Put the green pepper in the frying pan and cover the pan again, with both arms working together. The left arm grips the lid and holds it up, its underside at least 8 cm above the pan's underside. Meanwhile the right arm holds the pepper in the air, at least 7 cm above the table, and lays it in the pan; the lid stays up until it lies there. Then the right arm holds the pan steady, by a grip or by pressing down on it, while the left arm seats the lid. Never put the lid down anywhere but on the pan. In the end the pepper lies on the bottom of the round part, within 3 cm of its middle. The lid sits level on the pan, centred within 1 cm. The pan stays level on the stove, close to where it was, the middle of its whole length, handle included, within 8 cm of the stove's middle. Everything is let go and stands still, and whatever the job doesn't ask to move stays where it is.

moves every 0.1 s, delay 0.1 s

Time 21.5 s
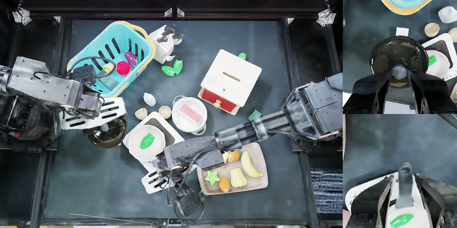C574 R496680246493598479414484452029 L457658280500600501404500472023

R499499500500500500493 L528506490
R500499500500500500493 L533507489
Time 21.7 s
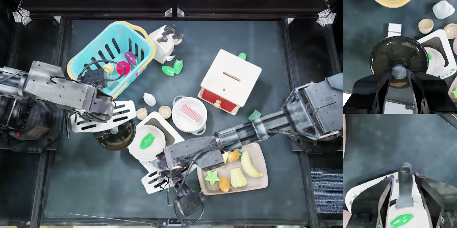C574 R496680246493598479414484452026 L461659279499600501404499472023

L538508488
L525504490
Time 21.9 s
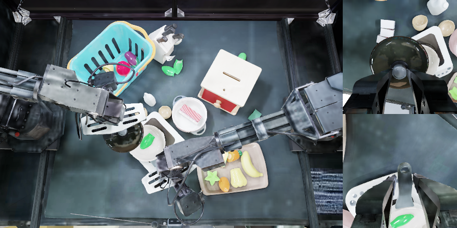C574 R496680246494598479414484452023 L468661278499600501404499472023

R499499500500500500493 L524509490
R499499500500500500493 L525514490
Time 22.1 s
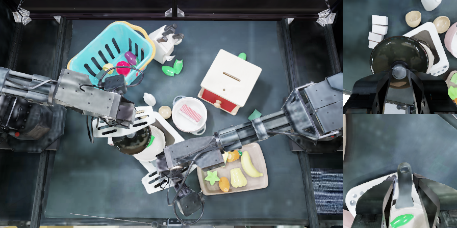C574 R496680246494598479414484452022 L472663277499600501404499472023

R500499500500500500494 L522513490
R499499500500500501492 L516513492
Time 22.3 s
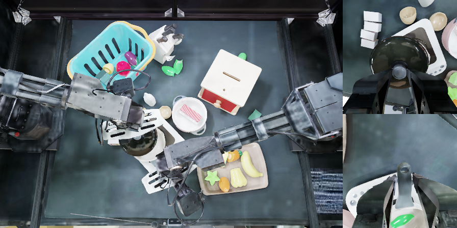C574 R496680246494598479414484452022 L476667276499600501404499472023

R500500500500500500492 L510513493
L508513494
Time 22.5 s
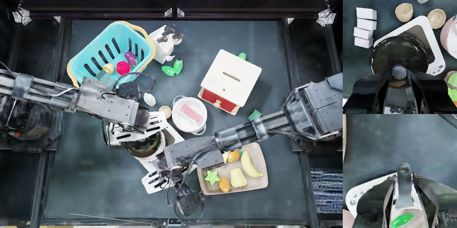C574 R496680246494598479414484452021 L478670276499600501404499472023

L504507494
L502506496
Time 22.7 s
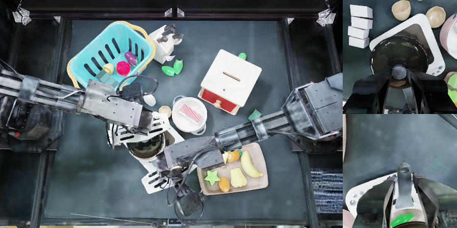C574 R496680246494598479414484452021 L479672275500600501404500472023

L500506496
L498508496
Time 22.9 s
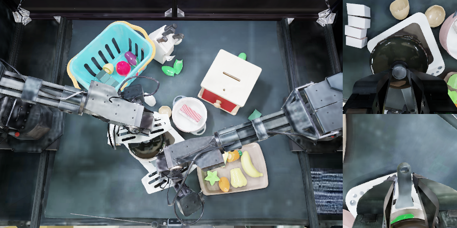C574 R496680246494598479414484452021 L480673275500600500404501472023

L496506497
L496505497
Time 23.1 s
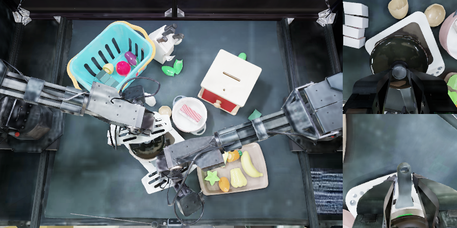C574 R496680246494598479414484452021 L480674275501600500404501472023

L496506496
L497505497
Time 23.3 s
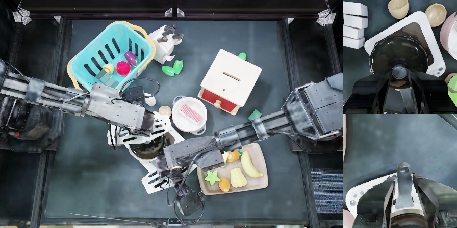C574 R496680246494598479414484452021 L480675275501600500404501472023

L496505497
L496503497
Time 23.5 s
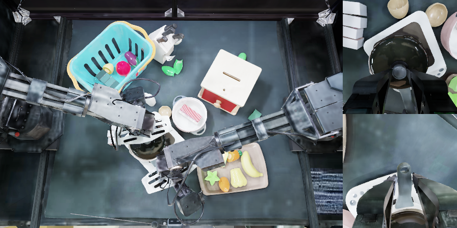C574 R496680246494598479414484452021 L480676275501600500404501472023

L496502497
L495501497
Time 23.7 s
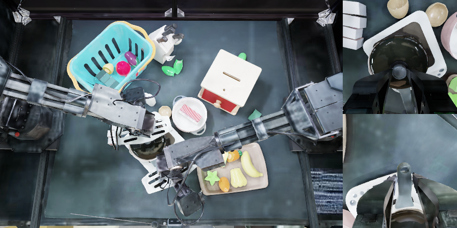C574 R496680246494598479414484452021 L480676275501600500404501472023

L495501497
L495501497
L495501497
L495501497
L496500497
L495501497
L496501497
L495501497
L495500497
L494500496
L494500496
L495500496
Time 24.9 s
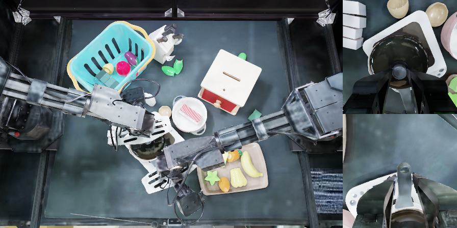C574 R496680246494598479414484452021 L480676275501600500404501472023

L494500496
L494500496500501500522
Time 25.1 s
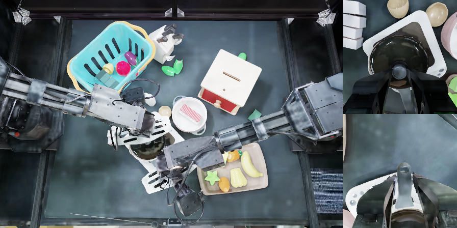C574 R496680246494598479414484452021 L480677275501600500404501472023

L495499496500501500522
L496498497500501500515
